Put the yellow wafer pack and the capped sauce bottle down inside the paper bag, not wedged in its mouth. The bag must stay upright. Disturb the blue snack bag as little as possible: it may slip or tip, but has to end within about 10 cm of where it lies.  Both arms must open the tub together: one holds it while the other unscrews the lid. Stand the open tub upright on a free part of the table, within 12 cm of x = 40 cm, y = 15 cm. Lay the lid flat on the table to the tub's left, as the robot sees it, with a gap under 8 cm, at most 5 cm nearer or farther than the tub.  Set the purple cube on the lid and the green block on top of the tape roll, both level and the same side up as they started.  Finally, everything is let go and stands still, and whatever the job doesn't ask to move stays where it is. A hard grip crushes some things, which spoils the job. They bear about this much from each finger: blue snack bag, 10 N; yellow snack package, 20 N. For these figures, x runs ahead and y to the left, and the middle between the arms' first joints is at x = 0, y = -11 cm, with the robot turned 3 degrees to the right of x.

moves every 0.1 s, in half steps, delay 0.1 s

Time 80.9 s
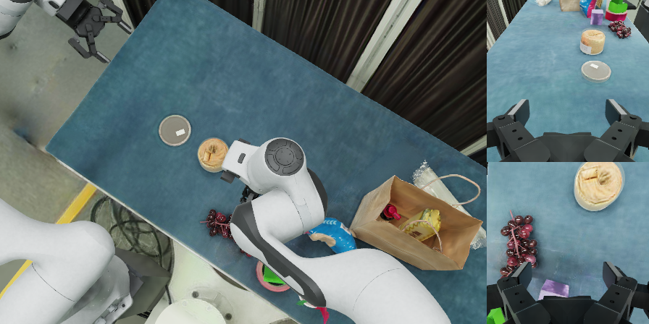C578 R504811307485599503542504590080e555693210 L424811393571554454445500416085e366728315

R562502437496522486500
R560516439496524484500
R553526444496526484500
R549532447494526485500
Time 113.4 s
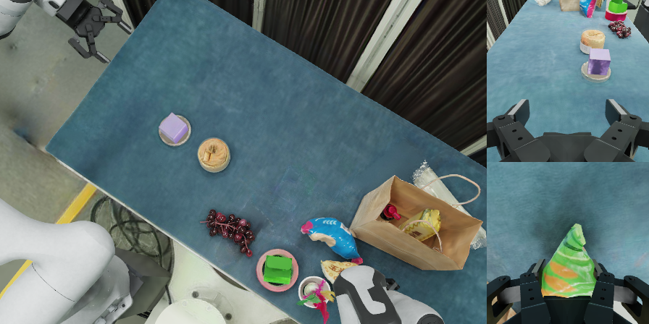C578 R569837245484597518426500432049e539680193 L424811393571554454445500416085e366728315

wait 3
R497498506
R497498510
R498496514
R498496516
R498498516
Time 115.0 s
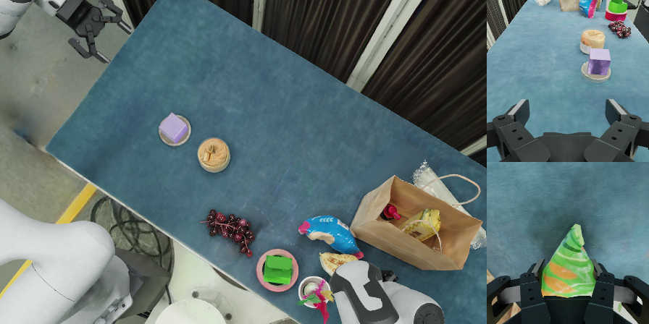C578 R568837249483597518427500432049e541681194 L424811393571554454445500416085e366728315

R503498504
R503498504
R503498504
hold
hold
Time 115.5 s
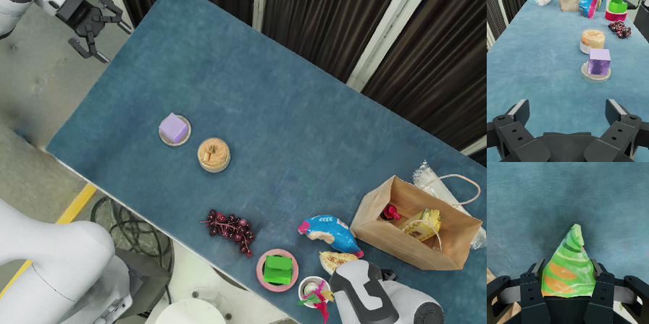C578 R568837250483597518427500432049e541681194 L424811393571554454445500416085e366728315

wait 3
R504500501
R505500503
R505500507
R505500509
R505500507
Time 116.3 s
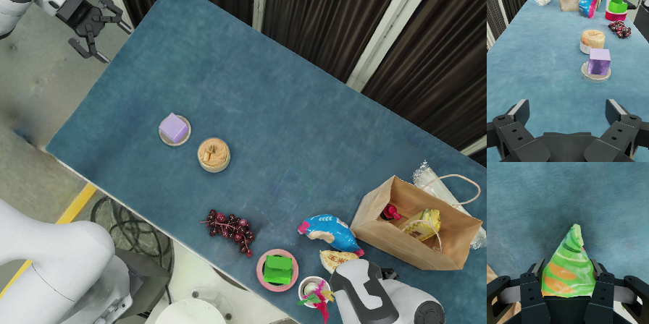C578 R569837251483597518427500432049e542681194 L424811393571554454445500416085e366728315

R503500506
R500500502500500500533
R500500502500500500533
R500500500500500500533
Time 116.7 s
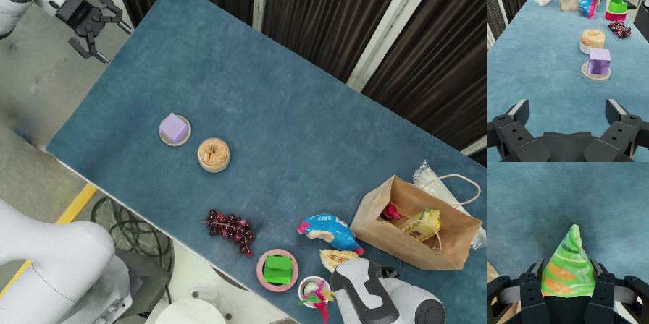C578 R569837251483597518427500432055e542682194 L424811393571554454445500416085e366728315

R500500500500500500521
R500500498500500500509
hold
hold
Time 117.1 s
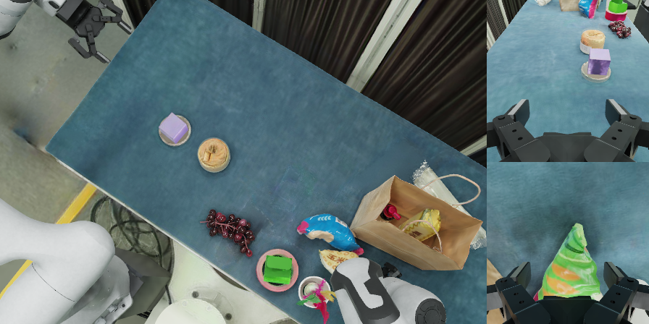C578 R569837252483597518426500432082e542682194 L424811393571554454445500416085e366728315

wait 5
R503480494
R507460489
R510434484
R515412480
R519396475497496494500
R517390475495496491500
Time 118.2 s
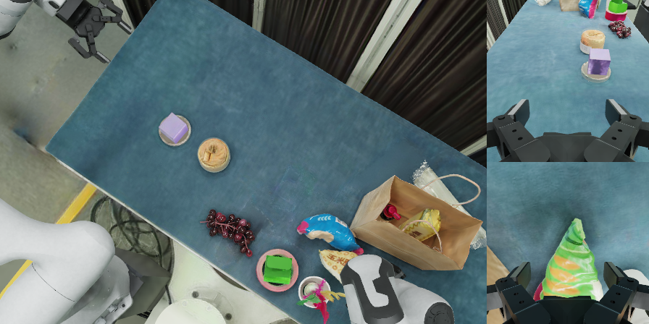C578 R570832252480596520425499433082e534679194 L424811393571554454445500416085e366728315

R507370479492494487500
R500354486490494485500
R493336495490492483500
R488322502489492481500e259542479
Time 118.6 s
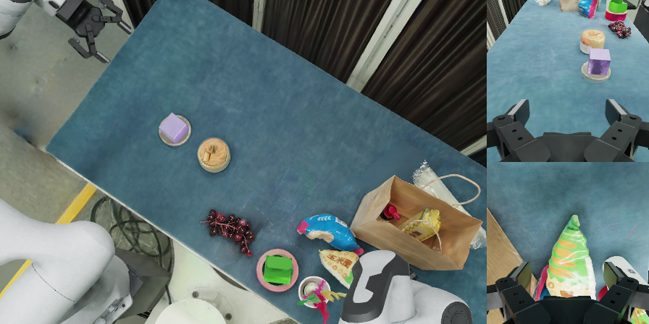C578 R572816250481597516427497432082e509677195 L424811393571554454445500416085e366728315

R482318504489494479500e285552467
R478318503489494479500
R476324501487494482500
R476330501488494484500
